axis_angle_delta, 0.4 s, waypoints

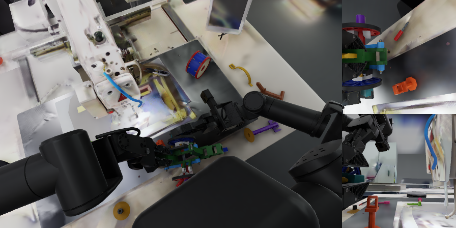R 304 -87 111, 12 99 10, 3 10 -99, 28. L 237 -25 152, -18 -47 -86, 94 -35 -1, 16. Camera 137 14 757, 35 -19 -92, -47 -88 0

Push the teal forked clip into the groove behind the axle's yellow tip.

right position: -0.1 -1.1 -0.2; rotation: -0.23 0.96 0.14 0.1; gripper: 2.9
left position: 0.0 -0.1 0.0; rotation: -0.75 0.40 -0.52 0.1; gripper: 0.0
